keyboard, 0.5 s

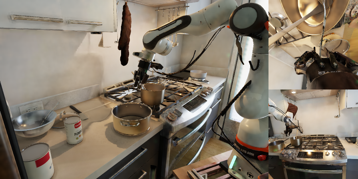R 21 299 932, -31 94 -17, 47 0 -88, 43. Camera 481, 0 33 95, 100 -1 0

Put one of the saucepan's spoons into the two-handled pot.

> a4 f12 s2 x4
